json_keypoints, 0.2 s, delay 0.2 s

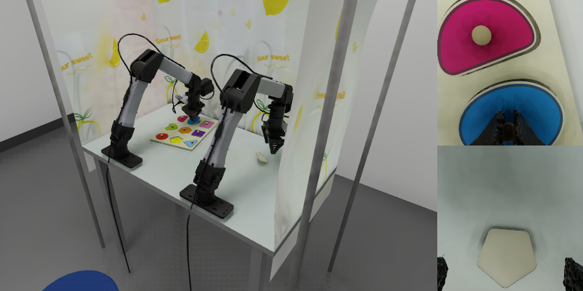R 374 -274 72, -6 6 -100, -71 -71 0, 85. L 425 200 31, 23 32 -92, 97 -10 20, 10. Camera -633 -763 787, 67 51 -54, 60 -80 0
{"right": {"points": [381.1, -280.7, 191.4, 410.7, -237.1, 71.6, 336.7, -311.0, 72.1]}, "left": {"points": [398.1, 161.3, 140.9, 439.9, 198.7, 33.7, 410.9, 201.9, 27.6]}}

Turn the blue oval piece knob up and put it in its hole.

{"right": {"points": [374.4, -278.0, 170.8, 400.4, -225.2, 53.8, 325.4, -298.9, 51.2]}, "left": {"points": [397.2, 161.1, 144.8, 450.2, 197.3, 39.9, 397.5, 203.0, 29.2]}}
